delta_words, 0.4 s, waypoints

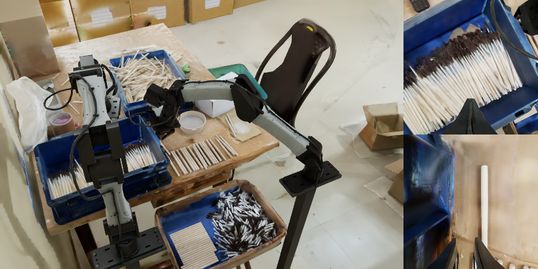R -164 923 1013, -33 94 7, 81 25 53, 17. L -293 710 857, 0 91 40, 100 0 -1, 0. Camera 981, 0 67 74, 100 0 0

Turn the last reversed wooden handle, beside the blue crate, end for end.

R down 17 away 5 ccw 1 tipright 1 open 1 L right 0 tipaway 0
